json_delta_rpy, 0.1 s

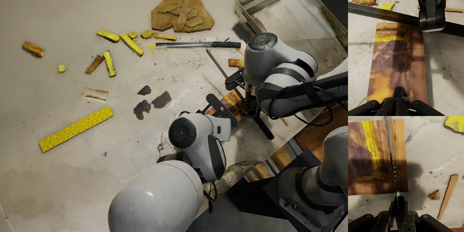R 281 -348 62, -31 -2 -95, -3 -100 3, 17. L 346 -208 59, 3 -47 -88, -100 -4 -1, 1. Camera 233 58 943, 24 -19 -95, -61 -79 0

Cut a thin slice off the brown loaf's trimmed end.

{"right": {"grip": 0.00}, "left": {"rotation": {"roll": 0.0, "pitch": -0.3, "yaw": 0.0}}}
